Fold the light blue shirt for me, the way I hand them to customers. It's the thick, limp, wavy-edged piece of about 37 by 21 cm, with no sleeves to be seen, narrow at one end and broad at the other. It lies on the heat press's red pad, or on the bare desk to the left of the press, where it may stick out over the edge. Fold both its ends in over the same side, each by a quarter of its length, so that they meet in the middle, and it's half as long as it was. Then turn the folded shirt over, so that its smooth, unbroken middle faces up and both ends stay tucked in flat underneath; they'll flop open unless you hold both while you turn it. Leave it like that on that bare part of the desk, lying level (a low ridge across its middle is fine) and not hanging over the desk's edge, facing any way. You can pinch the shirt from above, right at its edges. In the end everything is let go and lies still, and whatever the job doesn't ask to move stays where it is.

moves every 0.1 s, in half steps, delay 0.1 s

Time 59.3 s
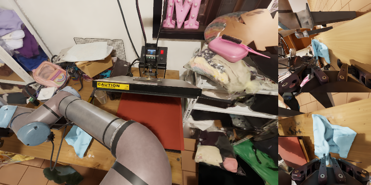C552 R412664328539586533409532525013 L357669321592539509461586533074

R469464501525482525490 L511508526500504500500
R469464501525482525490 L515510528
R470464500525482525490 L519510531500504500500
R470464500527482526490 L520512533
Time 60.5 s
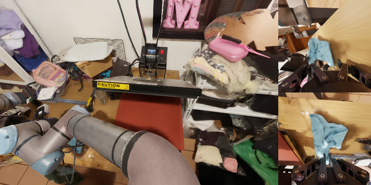C552 R403655328508579561401501511013 L363672330592539505462586534074

R492484498509492509490 L516508517
R492486498508492507490 L516508517
R494486497508494507490 L516508517
R494486497508494507490 L513506516500502500500
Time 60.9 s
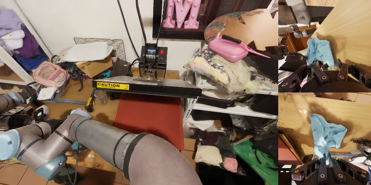C552 R402654327503577564400498508013 L365673332592539505462586535074

R495486498508494507490 L512506514
R496488497507496505490 L511506512
R496488497506496506490 L508504511
R496490497505496504490 L508504511
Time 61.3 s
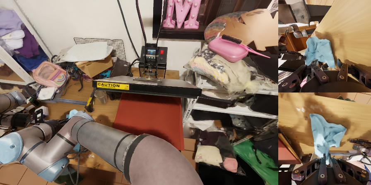C552 R401653327500575567400495505013 L366673334592539505462586535074

R496490497505496504490 L507504510
R496490497505496504490 L507504510
R496490497505496504490 L506504508
R497490499505498504490 L506504508
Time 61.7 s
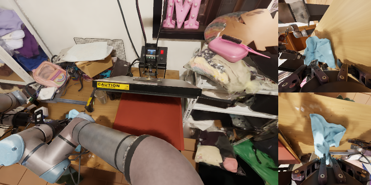C552 R401653327498573568400493504013 L367674335592539504462586535074

R497490499 L507504505
R497490499504498503490 L507504505
R497490499 L507504505497502499500
R497490499504498503490 L506504506
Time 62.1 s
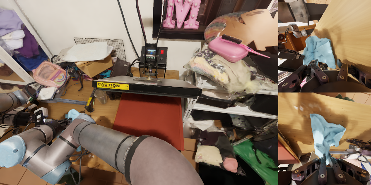C552 R401652327496572569400492503013 L367674336592539504462586535074

R497492499 L506504508
R499494498504498503490 L506502508
R499496498 L506502506
R499498498502498504490 L506502506
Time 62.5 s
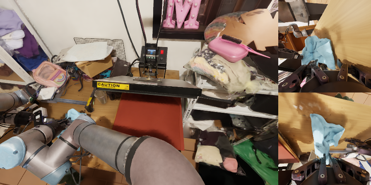C552 R400651327495571570400491502013 L368675336592539503463586534074

L504502507
L503502505
L502502504
hold
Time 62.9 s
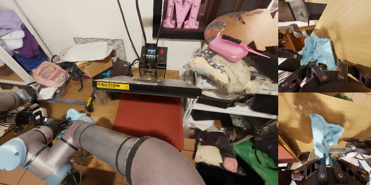C552 R400651327493570571401490501013 L369675337592538503463586534074

hold
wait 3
R505498497506492503490 L500500500500496500500
R509494495512486510490 L499500498500492500500
R511492492514482513490 L500500496500490500500
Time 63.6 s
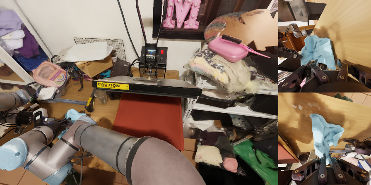C552 R400651326492570571401489500013 L369675337592539504463586534074

R515490490515478515490 L498498492500488500500
R514490488515478515490 L498496492498488501500
R514490488515478515490 L498498492498490501500
R512490489514480513490 L498498492498490501500
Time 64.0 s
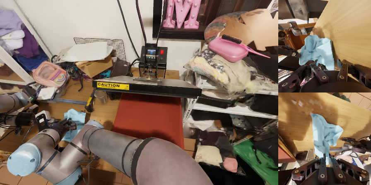C552 R402650325482565574402483491013 L369675337592539508461586532074

R512490489514482513490 L497498495498492501500
R511492492513484511490 L497498495500492500500
R511492492512486510490 L497498495500492500500
R510492493510488510490 L497498495500492500500
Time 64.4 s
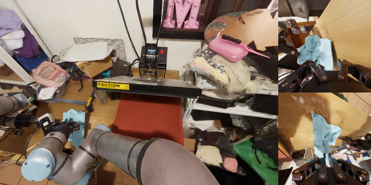C552 R403649324473560575404479482013 L369675336592539511460587530074

R510492493509488509490 L497498495500492500500
R508494494508488507490 L499498494500494500500
R506494494507490505490 L500498496
R506496494507492505490 L500498496500496500500
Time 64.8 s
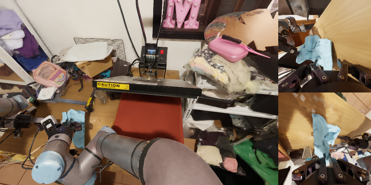C552 R404648323467556576406476476013 L369675336591539513459587529074

R506496494506492506490 L498498496
R506496494506492506490 L498498496498496501500
R506496494506492506490 L498498496
R506494494506492506490 L498498496498496501500
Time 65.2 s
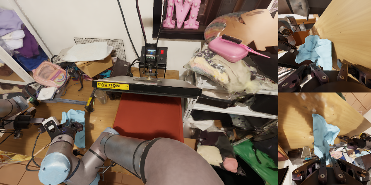C552 R405648323463553576407475473013 L369675336591539515459587528074

R506494494506492506490 L499498498500496500500
R506496494506492506490 L499498498500496500500
R506496494507492505490 L499500498500496500500
R504496495507492505490 L499500498500496500500
